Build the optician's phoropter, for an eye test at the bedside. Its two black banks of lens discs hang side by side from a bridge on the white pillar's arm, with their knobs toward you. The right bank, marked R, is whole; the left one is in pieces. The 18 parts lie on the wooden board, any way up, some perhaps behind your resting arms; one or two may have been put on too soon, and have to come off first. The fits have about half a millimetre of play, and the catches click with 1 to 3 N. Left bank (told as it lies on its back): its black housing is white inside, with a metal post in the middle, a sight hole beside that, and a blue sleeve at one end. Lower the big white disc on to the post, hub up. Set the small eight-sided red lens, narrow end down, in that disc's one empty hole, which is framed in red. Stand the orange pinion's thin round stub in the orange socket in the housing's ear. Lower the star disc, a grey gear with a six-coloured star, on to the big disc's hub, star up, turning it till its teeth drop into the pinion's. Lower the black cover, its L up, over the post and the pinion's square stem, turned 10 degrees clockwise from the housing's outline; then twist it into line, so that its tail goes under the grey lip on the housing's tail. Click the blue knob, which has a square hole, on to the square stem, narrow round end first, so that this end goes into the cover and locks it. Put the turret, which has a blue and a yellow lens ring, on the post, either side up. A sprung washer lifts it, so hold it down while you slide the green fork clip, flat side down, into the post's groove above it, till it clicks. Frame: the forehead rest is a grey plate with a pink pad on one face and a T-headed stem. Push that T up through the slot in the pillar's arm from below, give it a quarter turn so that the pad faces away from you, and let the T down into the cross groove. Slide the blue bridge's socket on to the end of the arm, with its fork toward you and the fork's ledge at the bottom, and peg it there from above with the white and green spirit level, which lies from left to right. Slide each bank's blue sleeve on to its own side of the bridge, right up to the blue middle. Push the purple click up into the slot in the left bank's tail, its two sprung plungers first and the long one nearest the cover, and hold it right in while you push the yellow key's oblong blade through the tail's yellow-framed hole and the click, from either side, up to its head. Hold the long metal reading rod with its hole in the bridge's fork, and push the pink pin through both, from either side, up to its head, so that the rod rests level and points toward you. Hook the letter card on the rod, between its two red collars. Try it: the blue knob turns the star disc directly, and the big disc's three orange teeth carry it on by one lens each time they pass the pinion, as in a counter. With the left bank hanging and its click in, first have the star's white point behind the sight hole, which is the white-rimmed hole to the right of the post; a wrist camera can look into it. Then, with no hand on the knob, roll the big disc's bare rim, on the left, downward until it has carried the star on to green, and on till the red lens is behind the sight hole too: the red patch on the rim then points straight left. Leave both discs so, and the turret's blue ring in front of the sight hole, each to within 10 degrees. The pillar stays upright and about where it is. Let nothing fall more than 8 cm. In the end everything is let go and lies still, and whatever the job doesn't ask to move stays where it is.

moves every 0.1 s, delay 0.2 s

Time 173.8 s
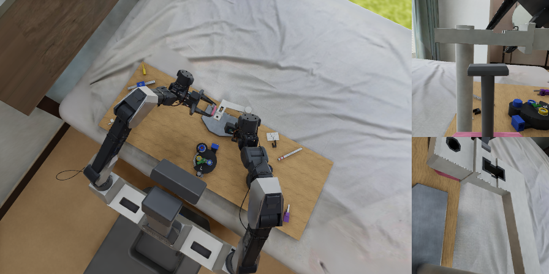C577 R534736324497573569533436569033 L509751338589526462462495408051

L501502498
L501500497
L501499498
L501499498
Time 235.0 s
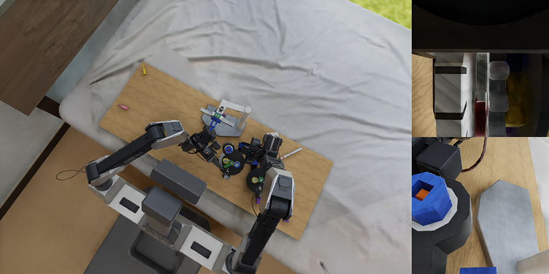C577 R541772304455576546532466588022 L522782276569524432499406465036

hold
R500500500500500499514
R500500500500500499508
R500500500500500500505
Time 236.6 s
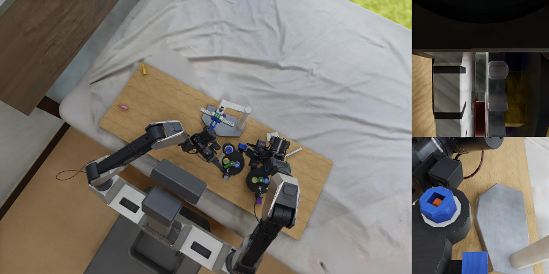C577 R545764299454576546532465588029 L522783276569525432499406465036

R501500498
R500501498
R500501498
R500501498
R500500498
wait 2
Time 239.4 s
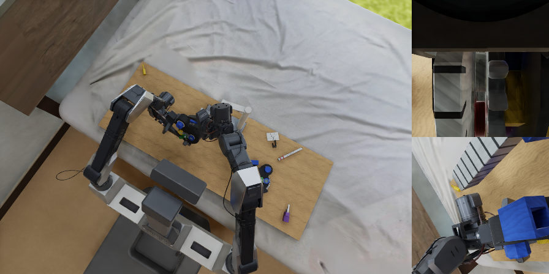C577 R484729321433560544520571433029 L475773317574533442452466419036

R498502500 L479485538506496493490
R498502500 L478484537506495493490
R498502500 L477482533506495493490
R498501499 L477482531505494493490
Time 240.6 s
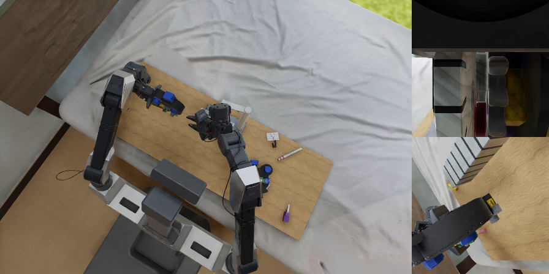C577 R483730321433560543520571432029 L460757345586527456454503411036

L499502499
hold
hold
hold
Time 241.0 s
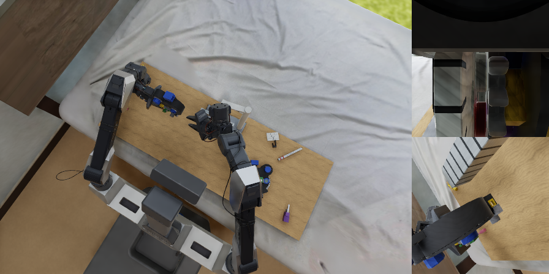C577 R483730321433560543520571432029 L459758345586527456454501411036

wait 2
L508504498500501503490
L515508496501503505490
L525510493505504506490
L530510493506502507490
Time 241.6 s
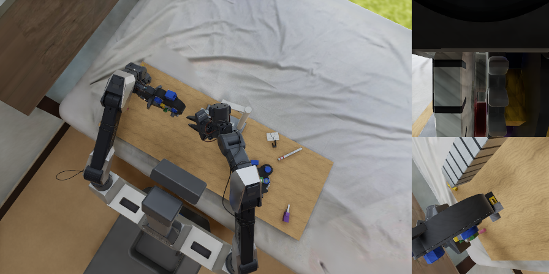C577 R483730321433561543520571432029 L460759346586528457456497410036

L522503493506502504490
L519500493505502502490
L518503496504500503490
L517505496504500502490
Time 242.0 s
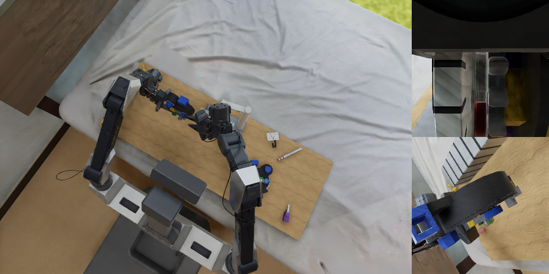C577 R483730321433561543520571432029 L469764343581538456454496411036

L514501495503501501490
L512500496503500501490
L511500497
L510499496
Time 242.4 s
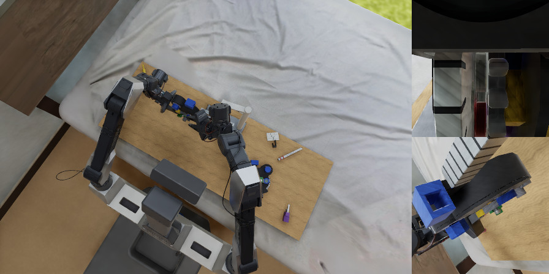C577 R483730321433561543520571432029 L474767343580543458455496411036

L509499497503500500490
L508499498
L508497497
L508497497
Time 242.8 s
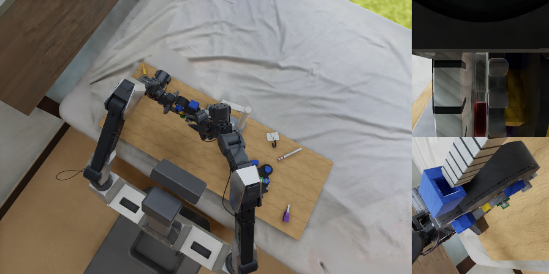C577 R483730321433561543520571432029 L477768342580544459456497410036

L506497497
L504497498
L502497500
L501497501
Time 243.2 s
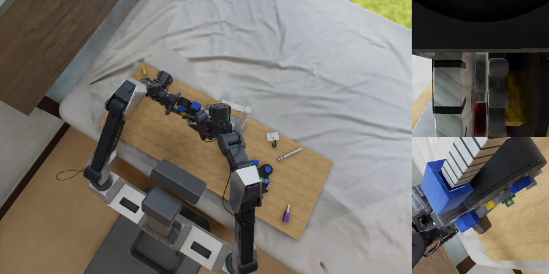C577 R483730321433561543520571432029 L479768341580545460456497410036

L501497501
L502497501
L501498500
hold
hold
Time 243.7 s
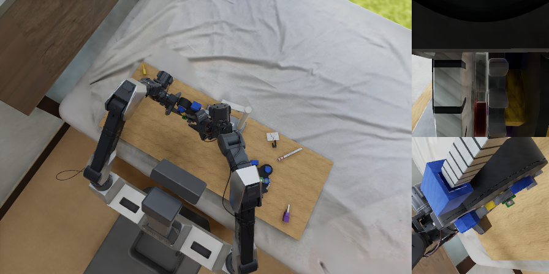C577 R483730321433561543520571432029 L479768341580545460456498410036

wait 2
L502501500
L503501500
L503502499
L503502498
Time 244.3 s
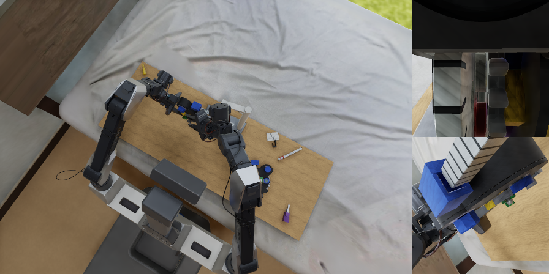C577 R483730321433561543520571432029 L480767341580545460456499410036

L504502498
L504501497
L505501496
L506500496
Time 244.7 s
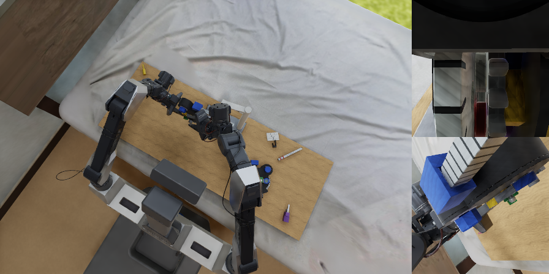C577 R483730321433561543520571432029 L481768340580545460456499410036

L507501495
L507501496
L506501497
L506501497
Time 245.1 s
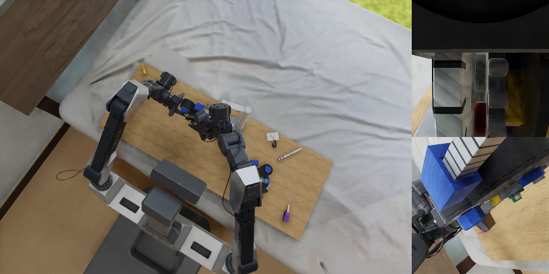C577 R483730321433561543520571432029 L484767339580544460456499410036

L506501496
L506501496
L500500500
L500500500
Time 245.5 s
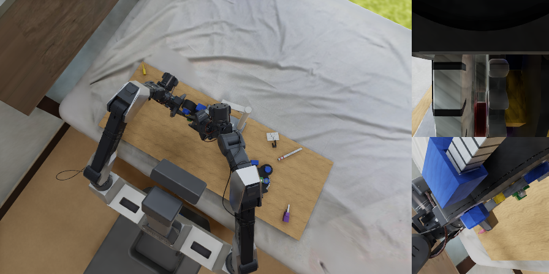C577 R483730321433561543520571432029 L485767338580544460456499410036

hold
hold
hold
L503500500
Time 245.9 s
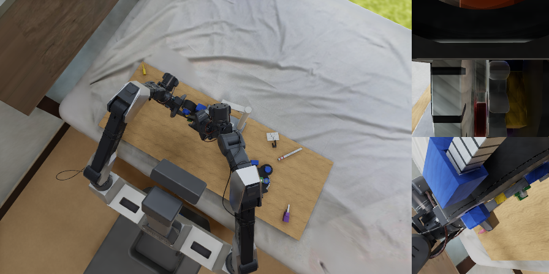C577 R483730321433561543520571432029 L485768338580545460456498410036

L505500499
L507500497
L509500495
L508499495
L500500500
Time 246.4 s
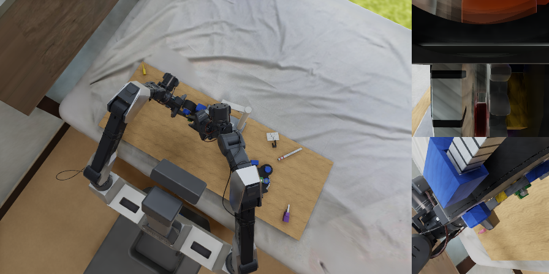C577 R483730321433561543520571432029 L486768338580545460456499410036

L500500500
hold
hold
hold
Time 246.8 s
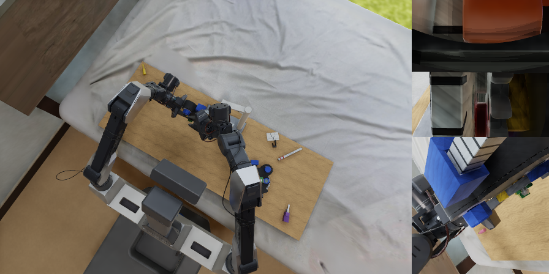C577 R483730321433561543520571432029 L486768338580546460456499410036

L503500498
L505500497
L507500495
L509499494
L510499494
L500500500
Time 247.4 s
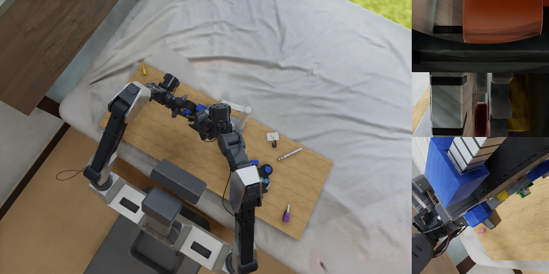C577 R483730321433561543520571432029 L487768338580545460456499410036

L500500500
hold
hold
hold
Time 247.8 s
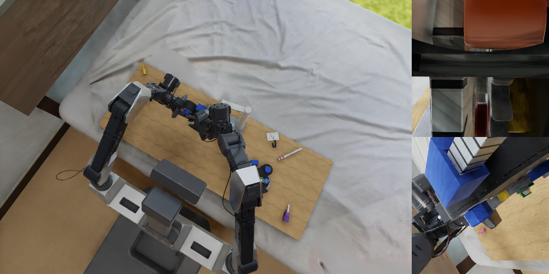C577 R483730321433561543520571432029 L487768338580545460456498410036

L503500498
L505499497
L507498496
L509497495
L500500500
L500500500
hold
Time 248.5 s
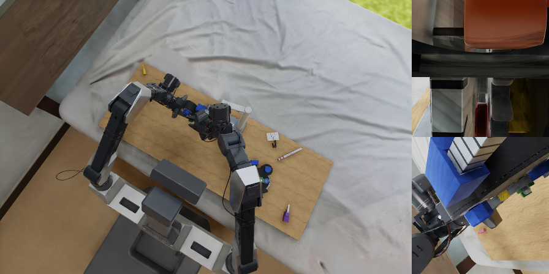C577 R483730321433561543520571432029 L487768337580545460456498410036

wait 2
L501499498
L501497497501501499490
L502498498
L502498499
L502497499
L502495499
L502494498
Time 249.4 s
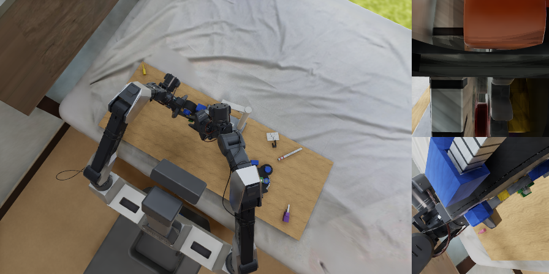C577 R483730321433561543520571432029 L487768338580545460456498410036

L502494497
L501494497
L501494496
L501496495
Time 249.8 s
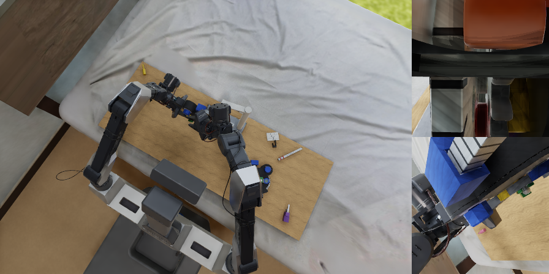C577 R483730321433561543520571432029 L487768338580545460456498410036

L501497495
L501499496
L502500497
L502500499
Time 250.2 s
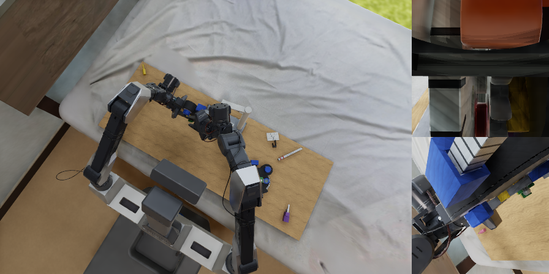C577 R483730321433561543520571432029 L487768337580545461456499410036

L502500500
L503499500
L503498501
L502496500
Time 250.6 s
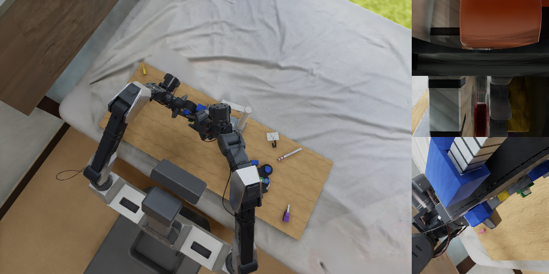C577 R483730321433561543520571432029 L487768338580545460456499410036

L502493499
L501495498
L501496497
L501496497
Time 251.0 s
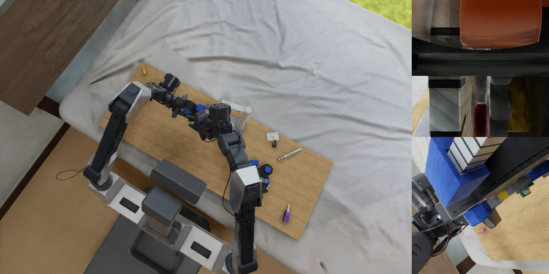C577 R483730321433561543520571432029 L487768338580545460455499411036

L501496498
L502496498
L502496498
L502496498
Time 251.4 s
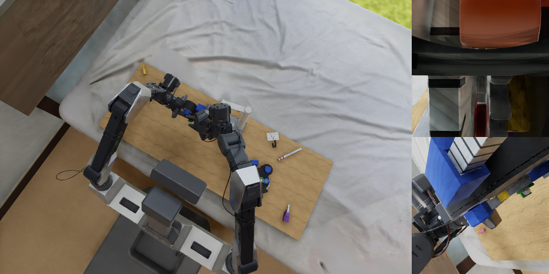C577 R483730321433561543520571432029 L487768337580545460456499410036

L502496498
L501496498
L501496498
L503496497
L505496496
L508496495
L510496494
L500500500500500500490
L500500500
hold
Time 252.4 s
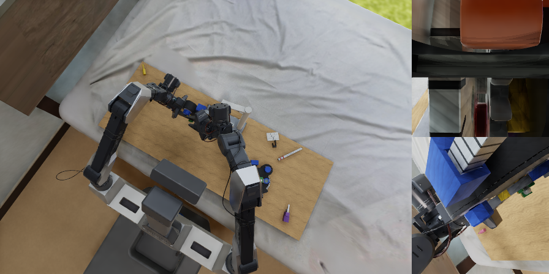C577 R483730321433561543520571432029 L487768337580545460456499410036

hold
L502499499
L504499498
L506499496
L509498495
L500500500
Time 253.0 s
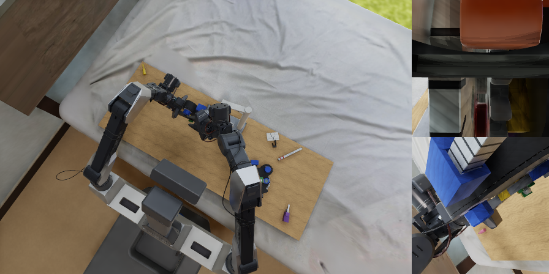C577 R483730321433561543520571432029 L487768337580545460456499410036

hold
hold
hold
hold
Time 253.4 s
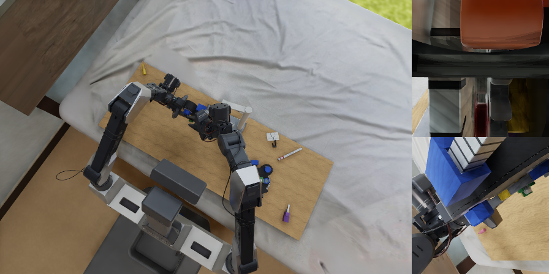C577 R483730321433561543520571432029 L487768337580545460456499410036

L496500502501500503490
L491500504503500507490
L493501505503500506490
L496501504501499503490
L498501503
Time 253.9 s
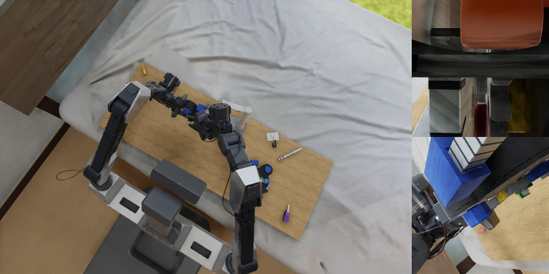C577 R483730321433561543520571432029 L486768338578548461455499410036

L498499502
L497498501
L497498500
L496498499
